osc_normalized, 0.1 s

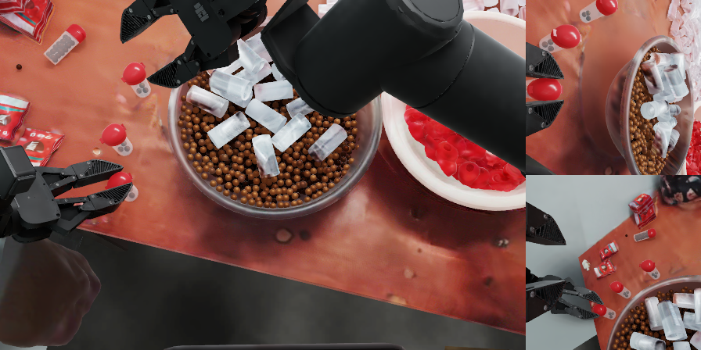R 431 141 306, 2 65 -76, -70 -53 -47, 43. L 356 234 73, 42 -66 -62, -84 -54 0, 27. Camera 149 -2 864, 27 4 -96, 2 -100 -3

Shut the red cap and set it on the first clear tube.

[0.000, 0.000, 0.000, 0.000, 0.000, 0.000, 0.19, 0.000, 0.000, 0.000, 0.000, 0.000, 0.000, 0.28]
